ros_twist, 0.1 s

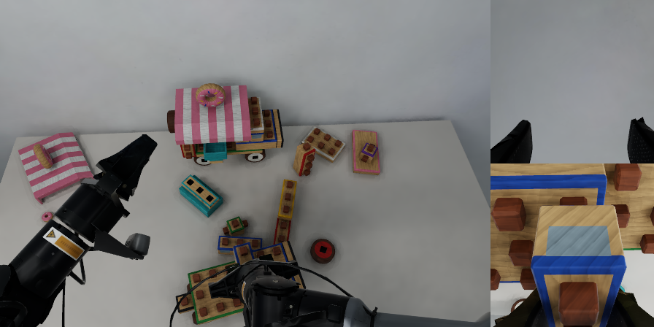R 208 1 146, 48 12 -87, -22 98 1, 31. L 298 140 391, 82 -57 5, 31 38 -87, 56. Camera 14 15 800, 54 -3 -84, -5 -100 0

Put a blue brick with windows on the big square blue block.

right_twist: {linear: {x: 0.000, y: -0.006, z: -0.005}, angular: {x: 0.00, y: 0.00, z: 0.00}}
right_gripper: {position: 0.000}
left_twist: {linear: {x: 0.000, y: 0.000, z: 0.000}, angular: {x: 0.00, y: 0.00, z: 0.00}}
left_gripper: {position: 0.057}
